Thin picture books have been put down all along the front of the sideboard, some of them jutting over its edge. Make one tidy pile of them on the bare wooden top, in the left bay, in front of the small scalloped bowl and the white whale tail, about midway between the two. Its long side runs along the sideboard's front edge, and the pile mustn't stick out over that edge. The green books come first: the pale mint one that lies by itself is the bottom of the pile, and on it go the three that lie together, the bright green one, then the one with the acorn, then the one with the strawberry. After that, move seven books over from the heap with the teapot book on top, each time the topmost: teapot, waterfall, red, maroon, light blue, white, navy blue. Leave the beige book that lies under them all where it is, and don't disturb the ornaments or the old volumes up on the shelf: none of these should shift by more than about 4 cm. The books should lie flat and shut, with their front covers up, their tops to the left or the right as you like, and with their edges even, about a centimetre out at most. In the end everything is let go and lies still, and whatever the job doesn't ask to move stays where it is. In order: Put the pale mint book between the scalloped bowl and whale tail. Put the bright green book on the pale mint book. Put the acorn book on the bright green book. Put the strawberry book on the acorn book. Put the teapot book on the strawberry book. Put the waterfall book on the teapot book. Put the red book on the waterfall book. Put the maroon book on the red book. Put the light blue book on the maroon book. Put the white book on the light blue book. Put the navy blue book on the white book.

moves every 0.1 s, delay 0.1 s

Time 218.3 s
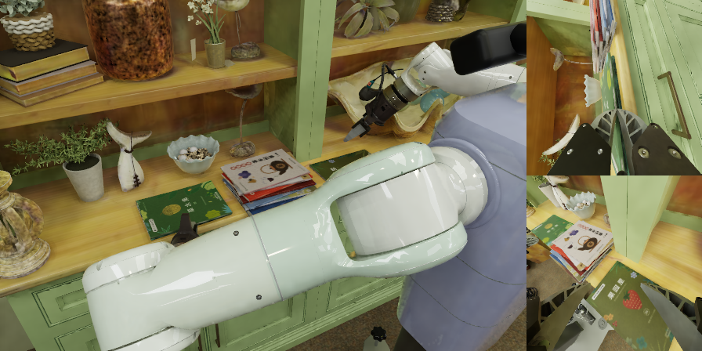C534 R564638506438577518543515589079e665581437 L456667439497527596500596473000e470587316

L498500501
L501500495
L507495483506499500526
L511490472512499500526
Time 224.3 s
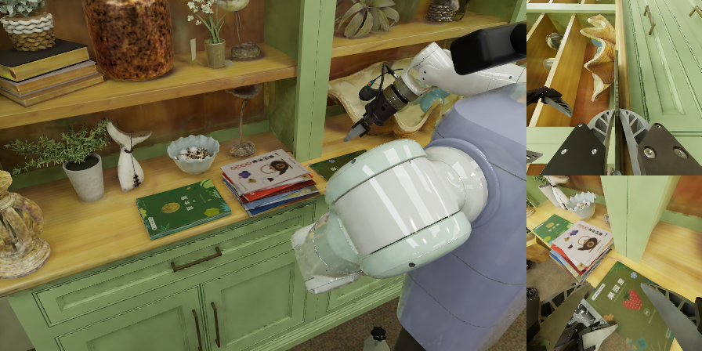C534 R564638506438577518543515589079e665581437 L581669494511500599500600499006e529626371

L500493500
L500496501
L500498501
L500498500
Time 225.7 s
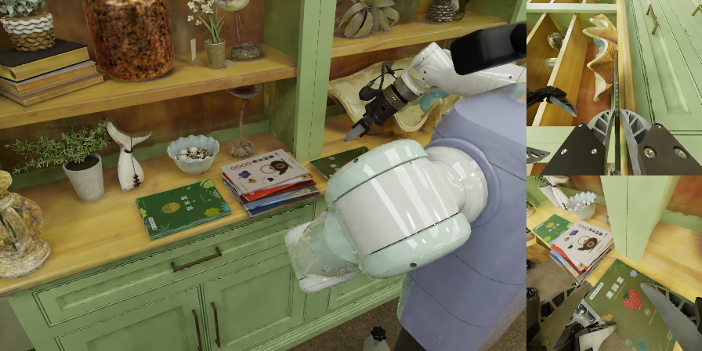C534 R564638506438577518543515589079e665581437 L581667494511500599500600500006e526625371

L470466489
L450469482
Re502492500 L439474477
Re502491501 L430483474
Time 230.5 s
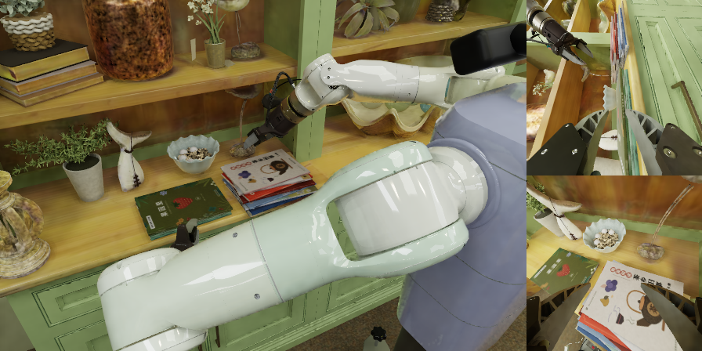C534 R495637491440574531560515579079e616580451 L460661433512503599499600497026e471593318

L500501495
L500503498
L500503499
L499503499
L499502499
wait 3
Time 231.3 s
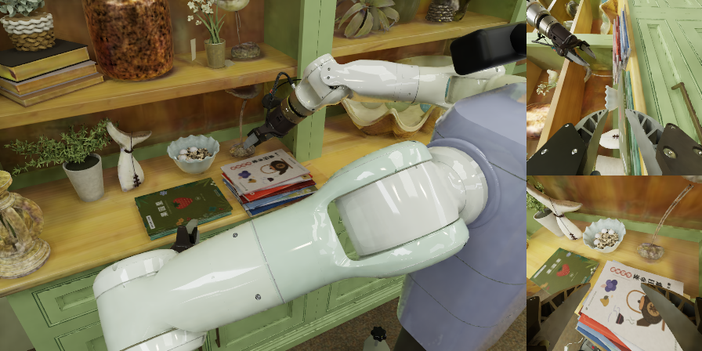C534 R495637491440574531560515579079e616580451 L461660431512503599500600497026e471591317

L506500503
L513499507500499500500
L529497514501497500500
L540495520501495500500
L554493526501492498500
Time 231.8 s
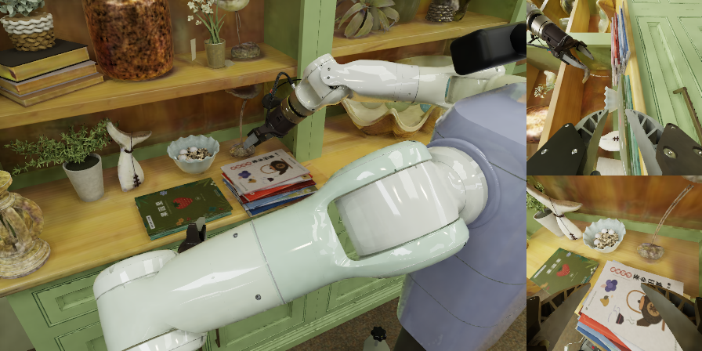C534 R495637491440574531560515579079e616580451 L467661435507504600498600496026e471592317

L562492531502489498500
L569492533503488497500
L570492534503488497500
L570492535502488497500
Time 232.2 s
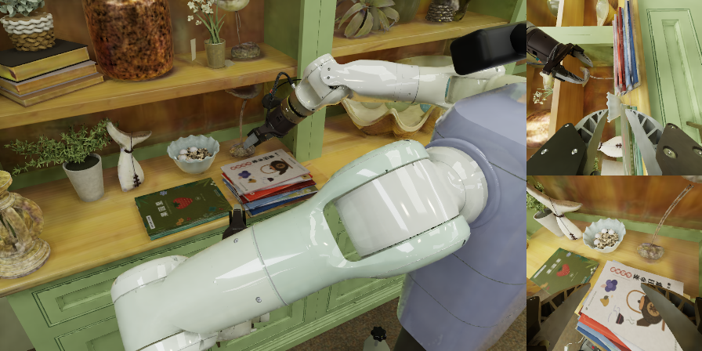C534 R495637491440574531560515579079e616580451 L487659446488502599497600498026e474600323

L569492536502489497500
L563492534503492497500
L555494531502494497500
L537496522501497498500
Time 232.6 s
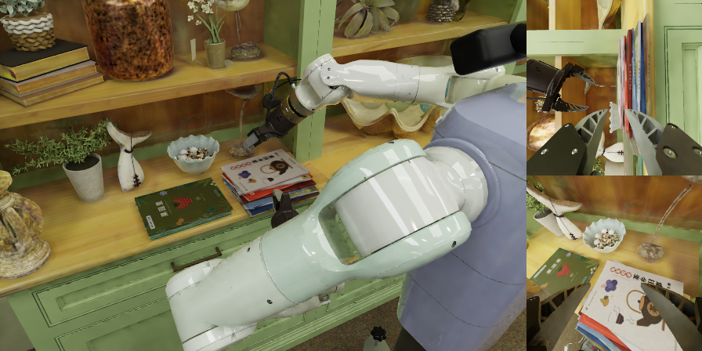C534 R495637491440574531560515579079e616580451 L510657459473500596499600499026e484615336

L526495516
L510498508
L504498504
L500498502
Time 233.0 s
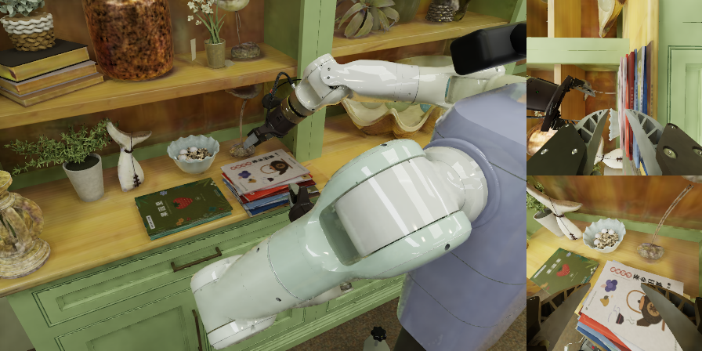C534 R495637491440574531560515579079e616580451 L519656464472500596501600500026e490620343

L500498501
L500498501
L500498501
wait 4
R496504507 L499501501
R492507513 L498502503
R485516525 L496504507
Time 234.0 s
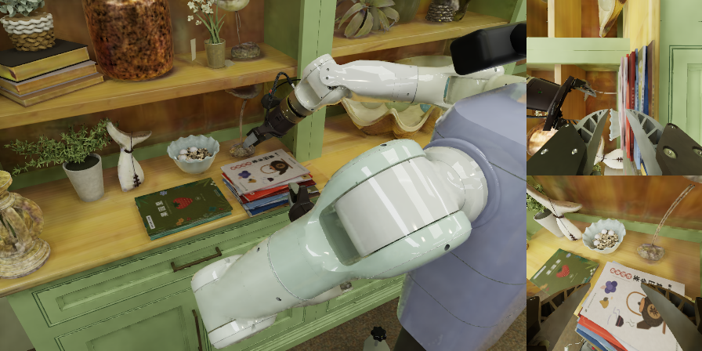C534 R494638492440574531560515579079e614580450 L519656464471500596500600500026e490620343

R479523533 L495505511
R481534535 L494505514
R484540532 L495504515
R491541520 L496502512e506504504
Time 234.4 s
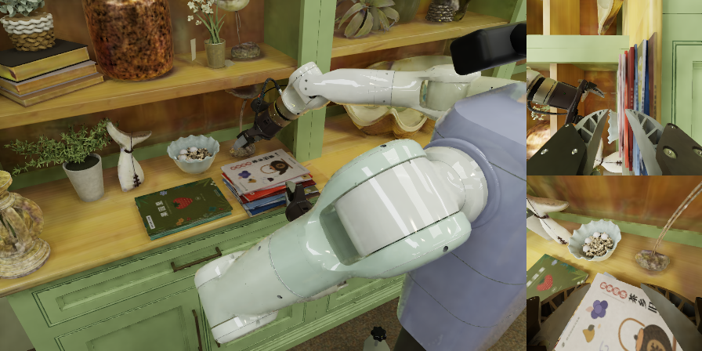C534 R486647504439573531559516579079e601581447 L517658469472500596500600500026e491620345

R497538510 L497501508e505504501
R500527503 L498502503
R501518499 L500502500
R503509494
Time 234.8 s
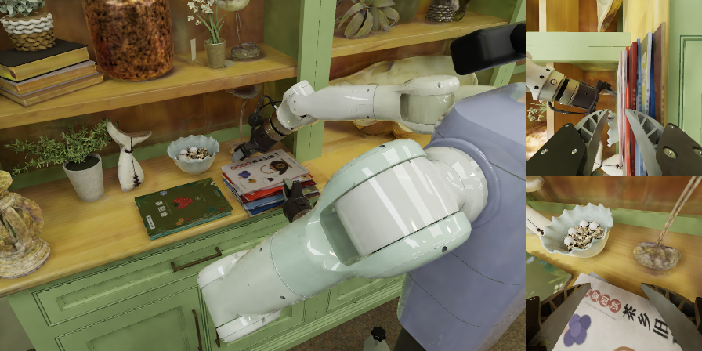C534 R485659508440574531560515578079e592585442 L515658472471500596500600500026e492621346

R505505490
R508502483
R510500480
R510502477
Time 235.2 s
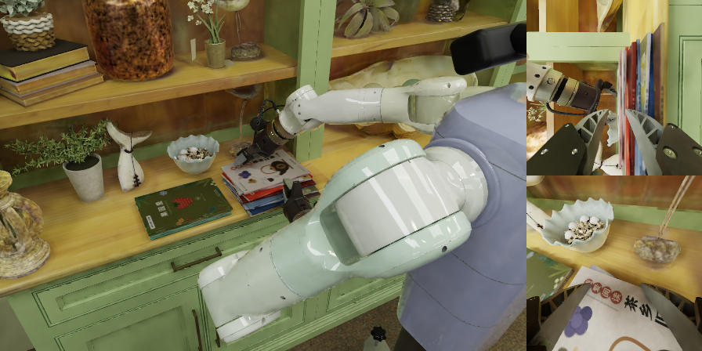C534 R487660505441574533561514578079e598586444 L516658472471500596500600500026e493621346

R509503477 Le504504496
R508503479 Le505505495
R508504480
R505504487
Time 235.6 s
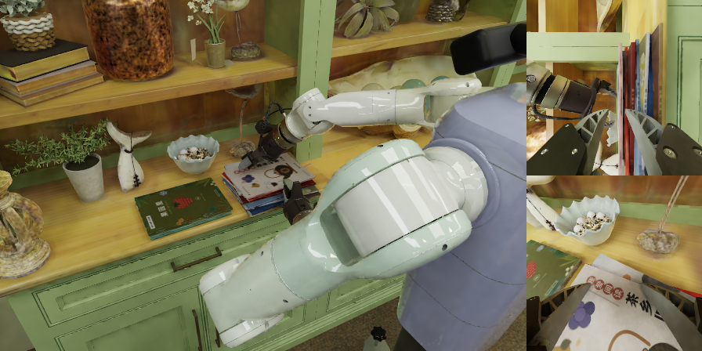C534 R491659498440573533560514578079e606587447 L516658471471500596500600500026e493622345

R502503492
R501487496 L501501501500500501474
R500471498 L500501501500499501474
R500455498 L499499500500499500487
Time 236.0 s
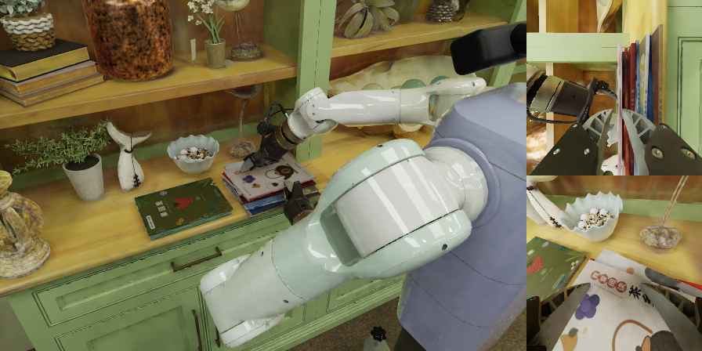C534 R492659495441574531560515578079e609587447 L516658472472500596500600500014e493622345

R503449494 L499496500
R510459479 L499492500
R516468468 L499490500e499501493
R512484474 L499491500e501502492
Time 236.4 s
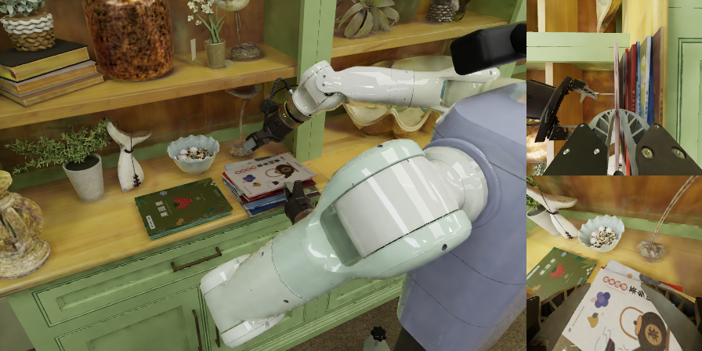C534 R494641493441574532561515578079e614581450 L516658472471501596500600499004e494622345

R504492488e507503500 L498494499
R502498498 L498497500
L498497500
L498497500
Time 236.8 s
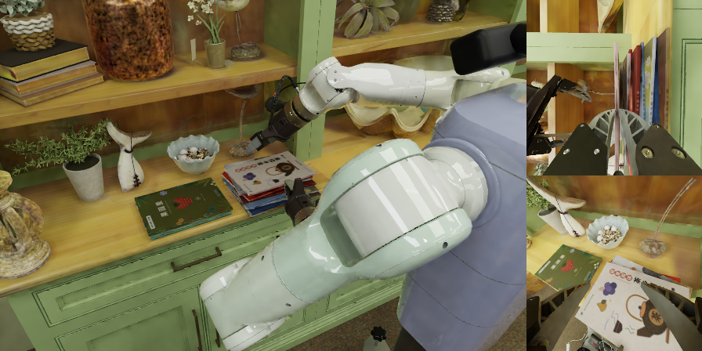C534 R497637486440574531560515579079e619582450 L517656472471501596501600499004e494623344

L498497500
L498497500
L499498500
hold
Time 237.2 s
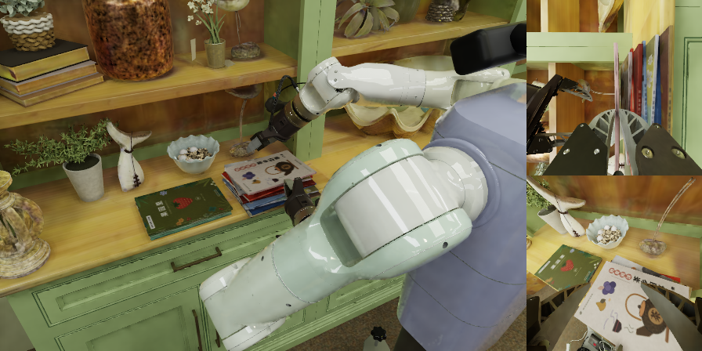C534 R497637486440574531560515579079e619582450 L516655472471500596500600500004e493623343

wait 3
L493499497
L487497494
L472496485
L462495479
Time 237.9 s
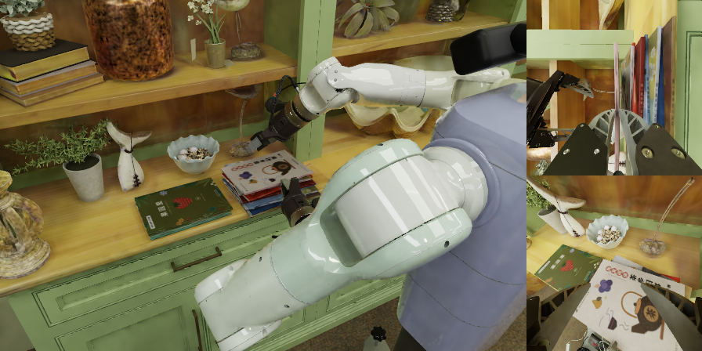C534 R497637486440574531560515579079e619582450 L513654470471500596500600500004e491621341

L448498471
L442500466500500501498
L437503464499501501498
L436505464
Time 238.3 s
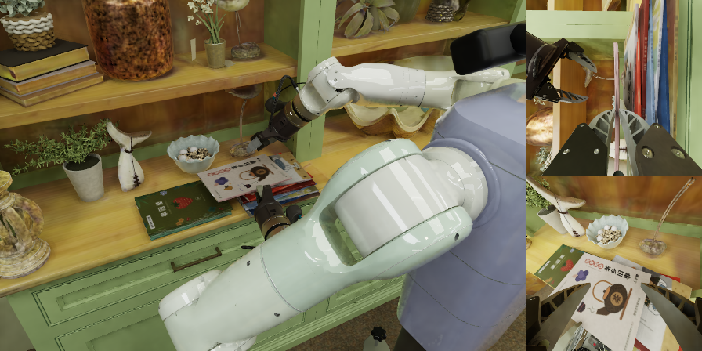C534 R497637486440574531560515579079e619582450 L495653459473499596501600501004e482613328

L435506464499500502498
L436509465
L437513467499500501498
L442513470
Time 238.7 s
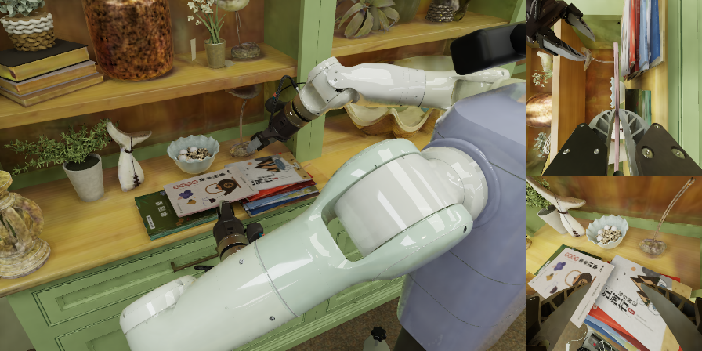C534 R497637486440574531560515579079e619582450 L472656446475500597501600501004e476603317

L456515478499500502498
L471517486
L487515494
L497514498
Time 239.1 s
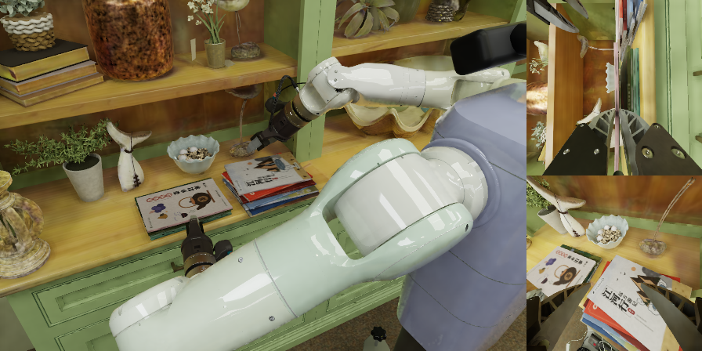C534 R497637486440574531560515579079e619582450 L457660438476500597499600500004e475600314

L501510500
L501509499
L501507499
L501507499
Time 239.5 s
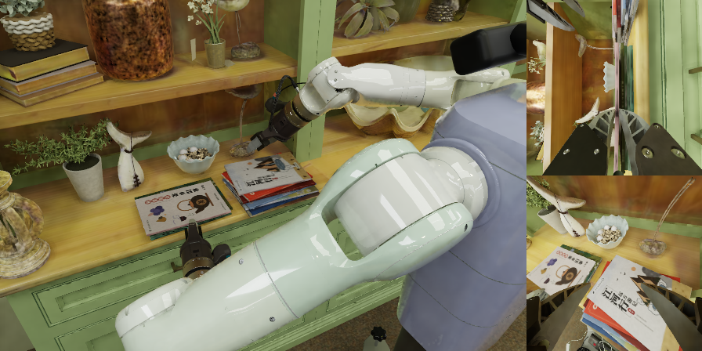C534 R497637486440574531560515579079e619582450 L456663438476499597499600501004e476602315

L503506494499500499516
L506505488499500499516
L507503487500500499512
L505503488
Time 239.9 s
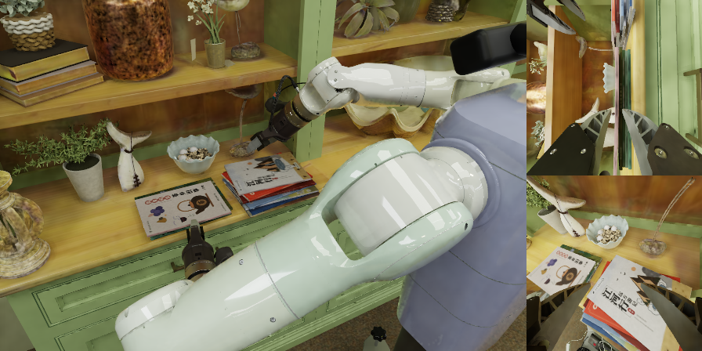C534 R497637486440574531560515579079e619582450 L458664436476499597499600501017e476602314

L502503492
L500503496
L496503504499500500482
L493503512499500500482
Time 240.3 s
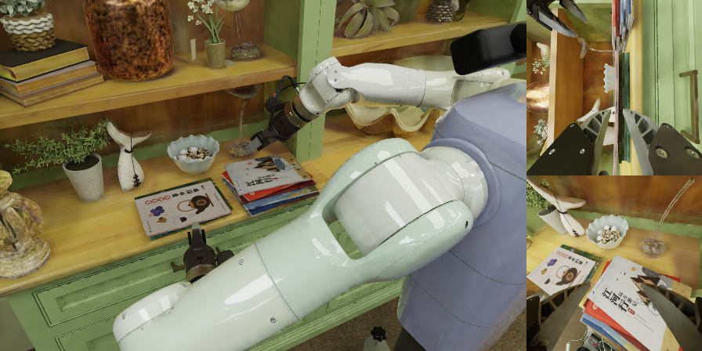C534 R497637486440574531560515579079e619582450 L458664434476499597500600501013e476601313

L490502517499500500494
L490500519
L492500514
L495500510
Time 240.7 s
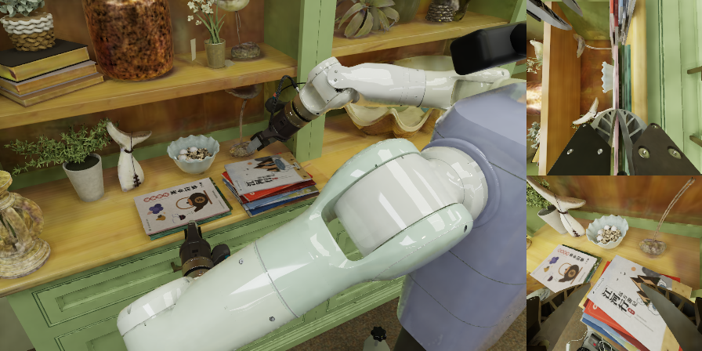C534 R497637486440574531560515579079e619582450 L455664440476500597499600500000e476603316

L499502501
L502501496
L508496483500499500526
L513491473500499500526
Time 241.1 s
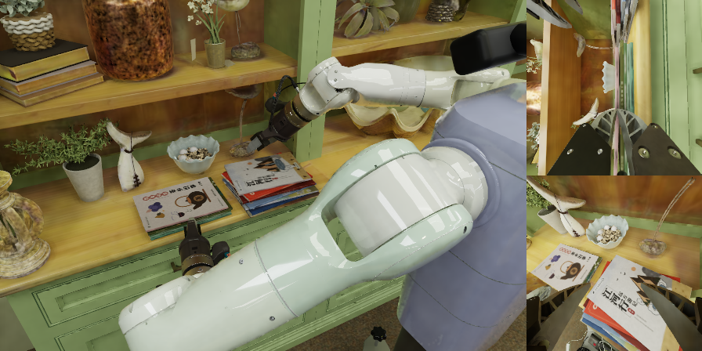C534 R497637486440574531560515579079e619582450 L455663440476499597499600501004e476602316

L511492474499500499519
L507493480
L502496489
L500501495
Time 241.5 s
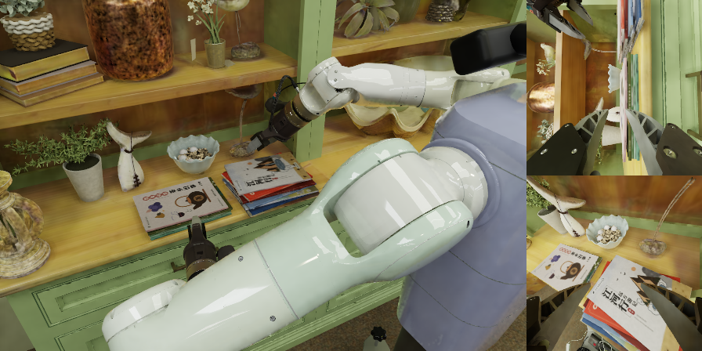C534 R497637486440574531560515579079e619582450 L459658432476499597499600501026e475597310

L499504498
L500504498
L500504498
L500504498
L500502499
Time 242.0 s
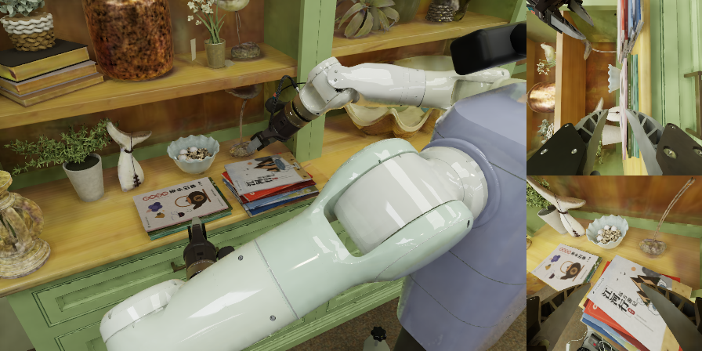C534 R497637486440574531560515579079e619582450 L460659432476499597500600501026e475597310

hold
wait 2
L508500504
L516500508
L537498519
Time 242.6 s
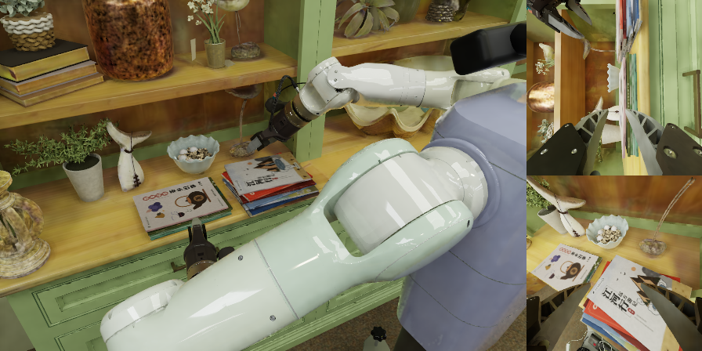C534 R497637486440574531560515579079e619582450 L460659432475500597499600500026e475597310

L553497527500500499500
L568494534501500498500
L573493537502500498500
L576493538502500498500
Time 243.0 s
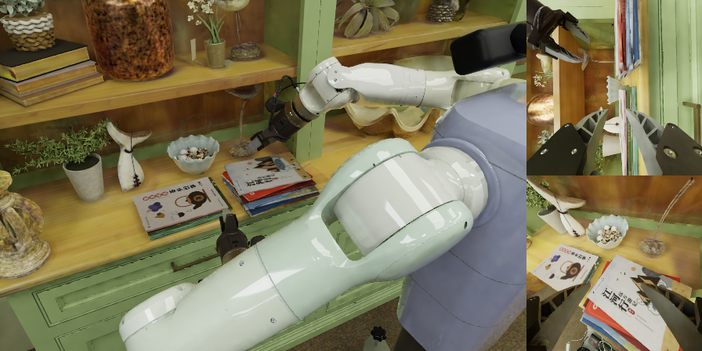C534 R497637486440574531560515579079e619582450 L480659442473501596498600499026e478605316

L576494538501499498500
L571493536
L566493535
L546495525
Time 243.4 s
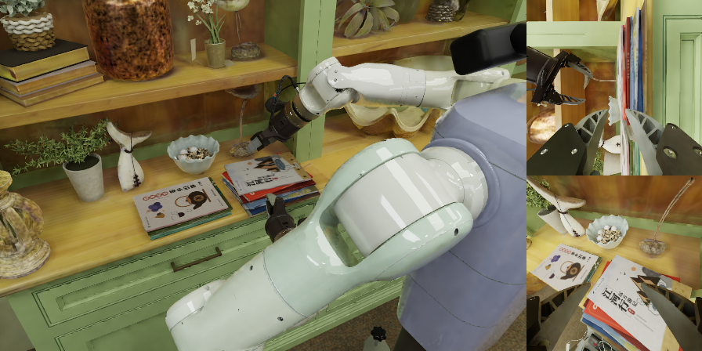C534 R497637486440574531560515579079e619582450 L506657455471501596499600499026e486618329

L532496517
L514498508
L506498504
L501499502
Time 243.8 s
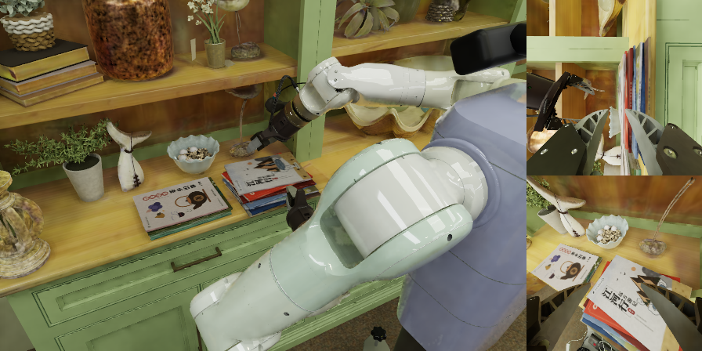C534 R497637486440574531560515579079e619582450 L517657461472500596500600500026e491622336

L500499501
hold
hold
R497504508499500499500 L499501501
R494507517 L497502502
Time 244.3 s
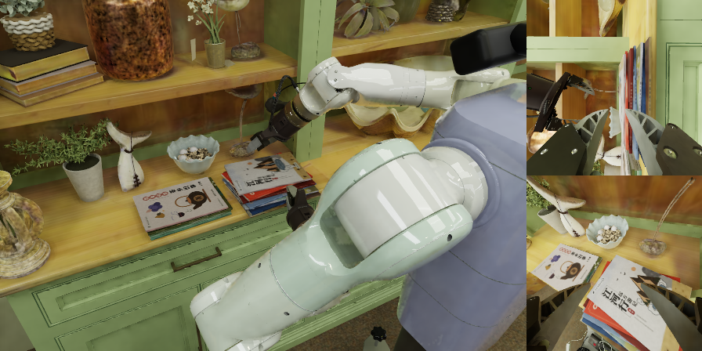C534 R497637486441574531560515579079e618582450 L517656461472500596500600500026e492622336

R489515532499499498500 L494505506
R486523542498498497500 L491506509
R487533545498499497500 L490505513e507505503
R489538543499500497500 L492503515e508506504
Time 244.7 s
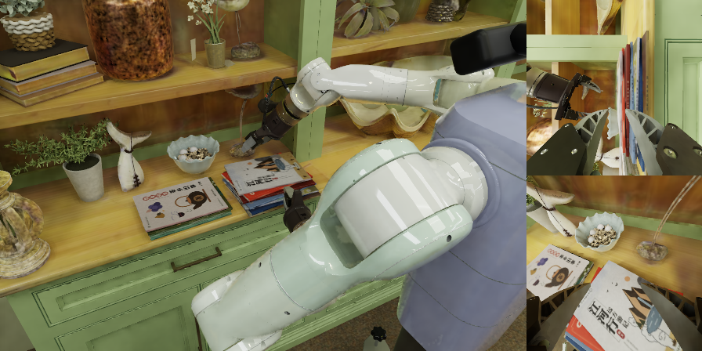C534 R492644499441576527558516580079e608581449 L515659464472500596500600500026e492623337

R494540528 L494502511
R497537517 L497501508
R499527505 L498500504
R501518499 L499499502
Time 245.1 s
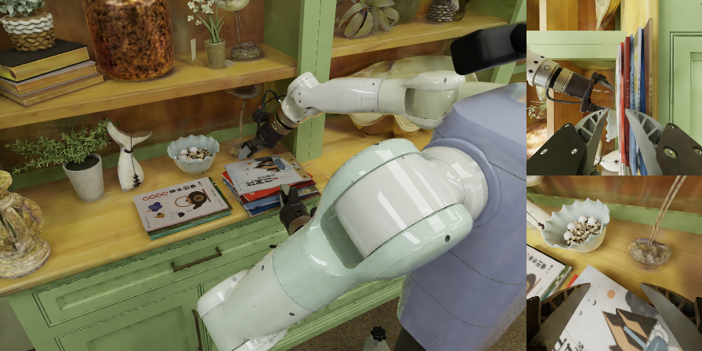C534 R490659509443578527558515580079e595583444 L513660468472500596500600500026e494624338

R502507494
R503503489
R505500482 Le505504496
R506499477 Le506505496
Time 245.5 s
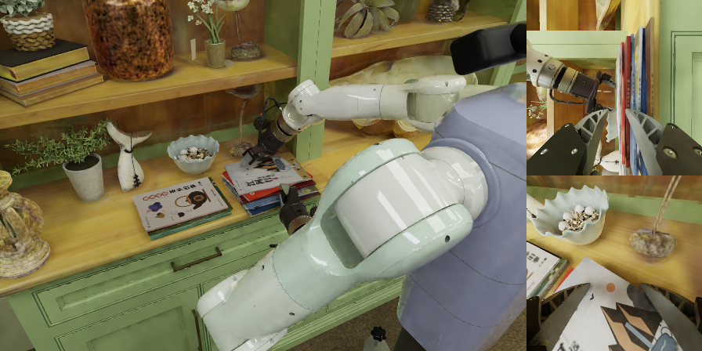C534 R491662506444578528559514580079e597585444 L513659468472500596500600500026e494624338

R506500474
R506501473
R505502476
R504503478
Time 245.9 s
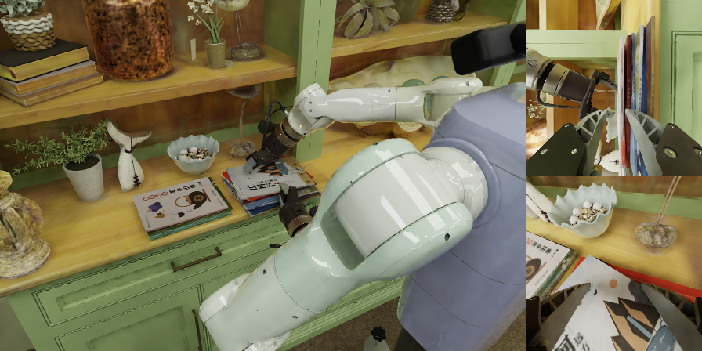C534 R494661498443577529559514579079e606587447 L513659468472500596500600500026e495625337

R503502485
R501502491 L500501500e506505496
R500487497 L500501500500499500474e507505495
R500472499 L499503499500499500474
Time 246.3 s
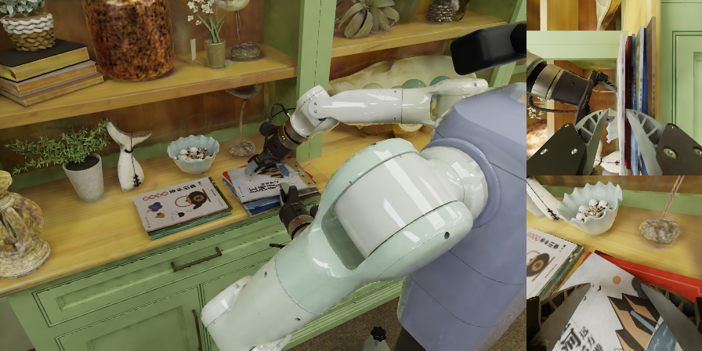C534 R495660494443578528559514580079e610587448 L513659468472500596500600500020e496625337

R498456499 L500498500500500500487
R499449498 L500495500
R504458481e516481507 L501491501
R510467467e522485506 L500489501
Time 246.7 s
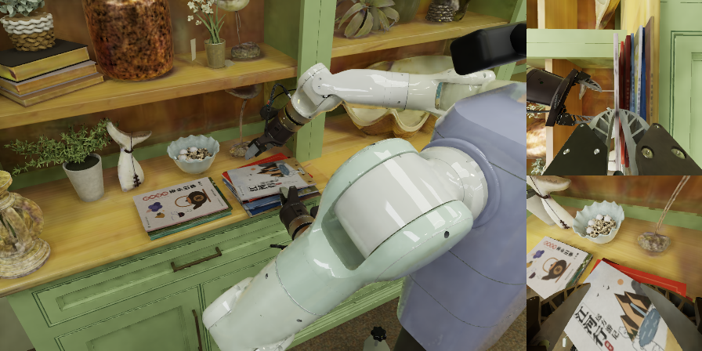C534 R496645492444578527559515579079e612582449 L513660468471501596501600499004e496626336

R508484473 L500490501e503502494
R503493487 L500492500e505504493
R501497498 L499496500
R500498499 L500496501
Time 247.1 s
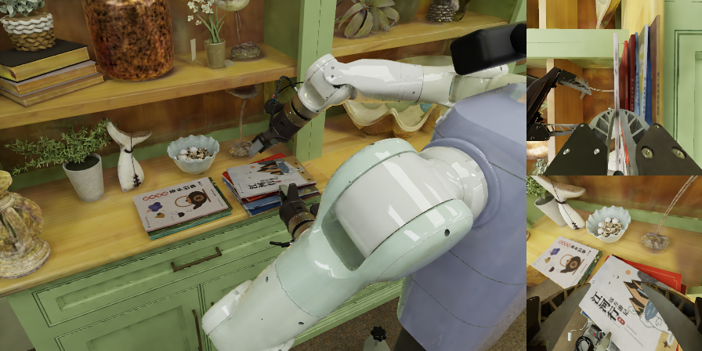C534 R499639484444578527558515580079e618579451 L513658468471501596500600499004e496626335

L500496501
L500496501
L501497500
L501498500
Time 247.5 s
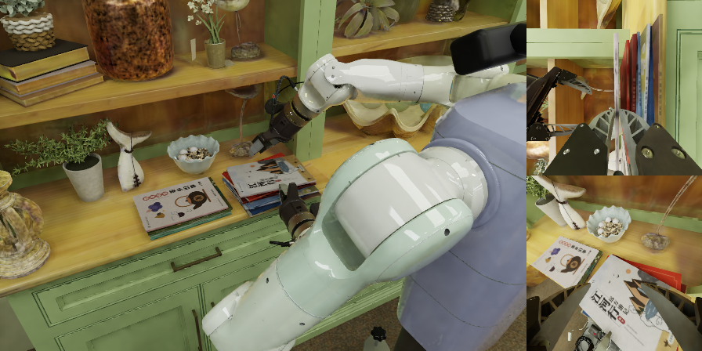C534 R499639484443578527558515580079e618579451 L513657468471501596500600499004e496626334

hold
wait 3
L493498497
L486496493
L467496484
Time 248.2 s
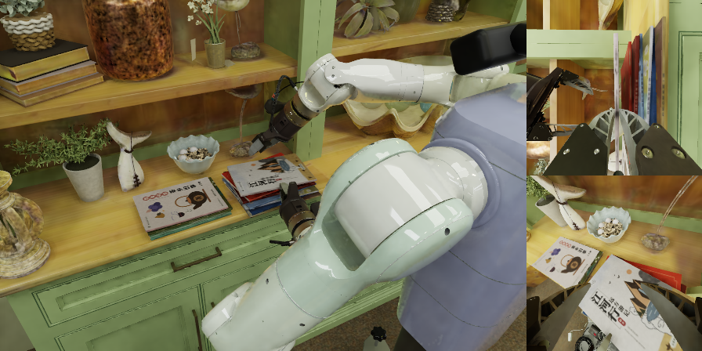C534 R499638484443578527558515580079e618579451 L512656468472500596500600500004e495625333

L454497477
L439500470500497502498
L433503467500495502498
L430507465499494501498
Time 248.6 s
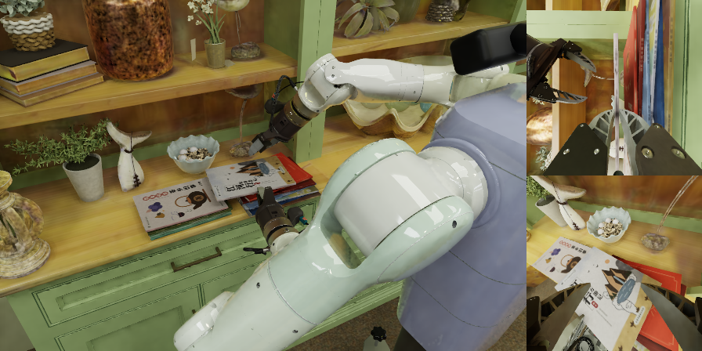C534 R499638484443578527558515580079e618579451 L495654459470499596501600501004e488619323

L431507465499494501498
L433509466499493501498
L434511467499493501498
L449511474499494501498
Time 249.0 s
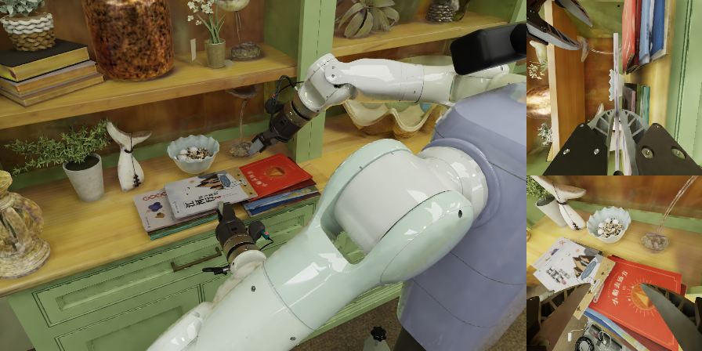C534 R499638484443578527558515580079e618579451 L472656448464499593501600501004e484612314

L460510480499494502498
L480510490
L491511495
L498509498
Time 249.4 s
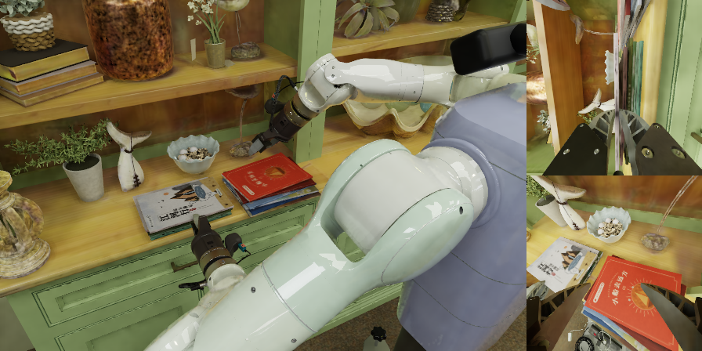C534 R499638484443578527558515580079e618579451 L457661440458499591500600501004e483610311

L499507499
L499507499
L499508499
L501507493499500500520
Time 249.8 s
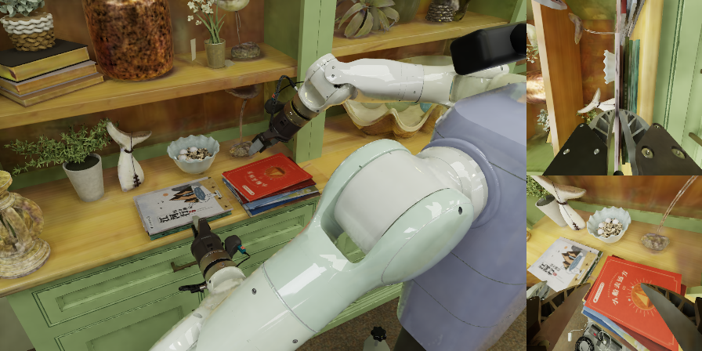C534 R499638484443578527558515580079e618579451 L457662440458498591499600502004e484611312

L504506487498500500520
L504505484498500499514
L501503486
L499503491
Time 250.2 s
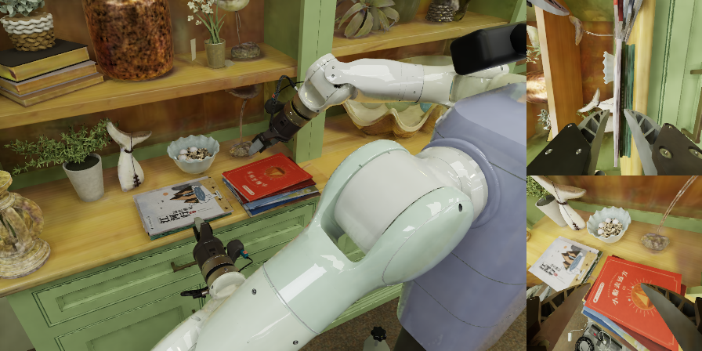C534 R499638484443578527558515580079e618579451 L458663436458499591500600501022e484610310

L498502495
L495501503500500500479
L492501510500500500479
L489501514499499501491
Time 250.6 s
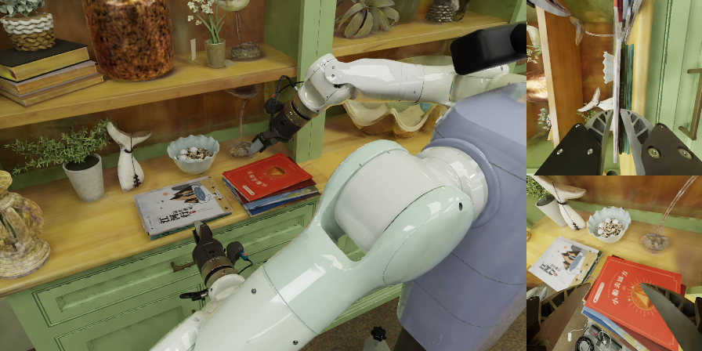C534 R499638484443578527558515580079e618579451 L458663436459499591500600501005e483610310

L489499516
L492499512
L494500507
L498502499
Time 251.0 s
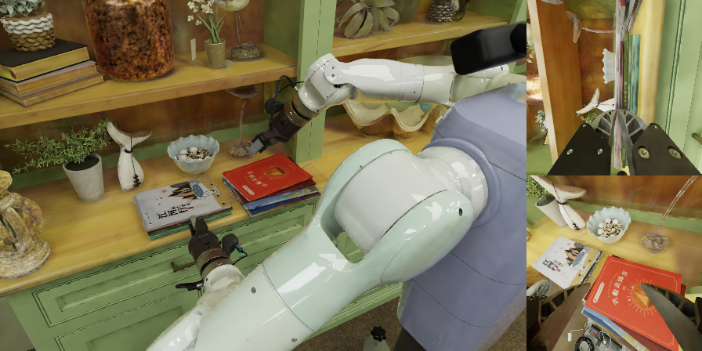C534 R499638484443578527558515580079e618579451 L455662442458499591499600500000e483611313

L500502494
L507496482500500500526
L511491472499500500526
L510491474499500499519
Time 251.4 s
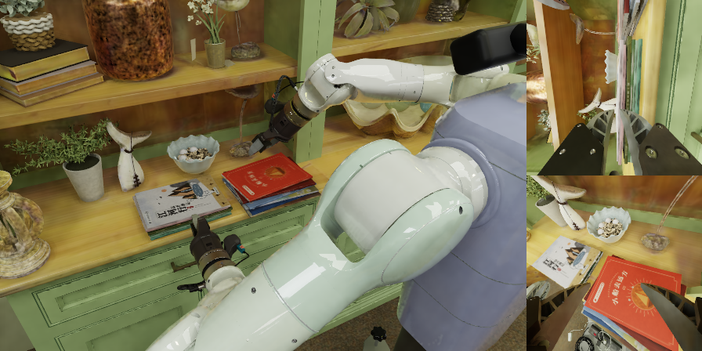C534 R499638484443578527558515580079e618579451 L456661440458498591499600501007e483611312

L506491480
L501496489
L499500495
L498502498
